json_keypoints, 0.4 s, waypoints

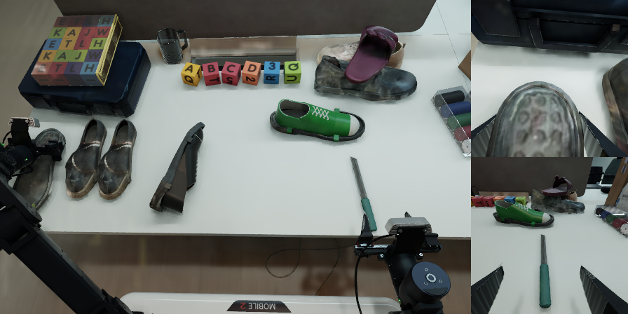R 239 -285 110, 97 5 -24, 5 -100 0, 88. L 480 631 24, 77 -9 -63, -8 -100 4, 86. Camera -1 -4 853, 46 8 -88, 4 -100 -6
{"right": {"points": [122.6, -291.1, 139.3, 236.1, -231.5, 110.1, 241.6, -339.2, 110.4]}, "left": {"points": [388.0, 642.1, 100.2, 475.9, 578.2, 26.5, 484.6, 684.2, 21.9]}}

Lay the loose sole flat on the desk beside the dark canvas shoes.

{"right": {"points": [122.6, -291.2, 139.4, 236.2, -231.6, 110.1, 241.6, -339.2, 110.5]}, "left": {"points": [389.9, 645.6, 90.4, 478.7, 584.2, 15.2, 485.7, 691.8, 12.9]}}
